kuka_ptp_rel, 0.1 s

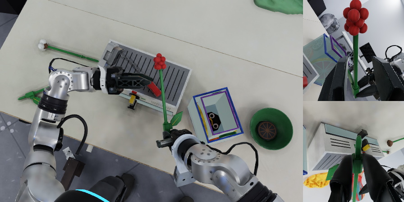R joints -102 -72 80 -26 -44 -39 26, 246 -19 147, 26 50 -83, -64 73 24, 13. L joints -44 42 6 16 -91 68 -30, 329 76 198, 37 -92 13, -51 -8 85, 29. Camera 135 -28 827, 24 11 -96, 44 -90 0

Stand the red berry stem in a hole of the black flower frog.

R: GRIP(0.0)
L: PTP_REL {A1 -1.24, A2 -1.54, A3 -0.68, A4 0.17, A5 0.01, A6 -0.73, A7 1.49}
L: GRIP(30.5)
